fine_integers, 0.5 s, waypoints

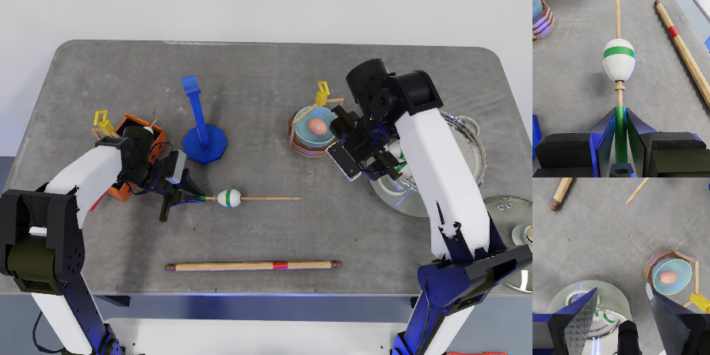R 361 -183 222, 15 4 -99, 79 59 14, 57. L 342 142 58, -5 -73 -68, -99 10 -3, 12. Camera -6 -1 852, 45 -1 -89, 1 -100 2
36138,-18307,22229,13551,26992,1570,5746,34195,14224,5751,16318,-18222,7424,1237

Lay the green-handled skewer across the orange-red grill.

36148,-18309,22245,13551,26990,1571,5796,19478,12737,11731,21145,-13638,9265,0
